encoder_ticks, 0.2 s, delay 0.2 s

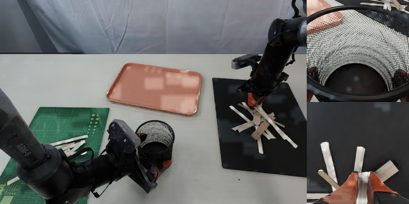R joints -1 126 -91 1 62 -26, 422 -307 36, -1 -1 -100, 41 -91 0, 6. L joints -41 120 -25 5 -65 -3, 256 -7 36, 56 -72 -41, -79 -62 0, 86. Camera -12 -14 483, 70 1 -72, 0 -100 -1
2034,3477,1018,2058,2750,1750,6,1587,3411,1765,2103,1305,2012,86

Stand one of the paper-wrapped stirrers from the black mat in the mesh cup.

1979,3342,1136,2167,2670,1635,0,1588,3409,1765,2107,1318,2019,79
